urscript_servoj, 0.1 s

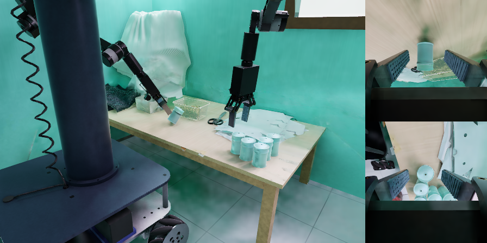R joints -29 48 -73 78 62 -53, 432 -312 121, 1 7 -100, 100 -8 1, 68. L joints 56 70 -78 -5 45 116, 433 77 73, 49 -24 -84, 44 90 0, 72. Camera -319 -758 452, 67 65 -36, 70 -72 0
servoj([-0.5089, 0.8314, -1.2689, 1.3564, 1.0874, -0.9247]) # right
rq_move(51) # right
servoj([0.9723, 1.2256, -1.3671, -0.0931, 0.7825, 2.0175]) # left
rq_move(39) # left

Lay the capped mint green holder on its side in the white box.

servoj([-0.5348, 0.8528, -1.2213, 1.3605, 1.0624, -0.9509]) # right
rq_move(45) # right
servoj([0.9670, 1.2337, -1.3640, -0.1120, 0.7868, 2.0318]) # left
rq_move(32) # left
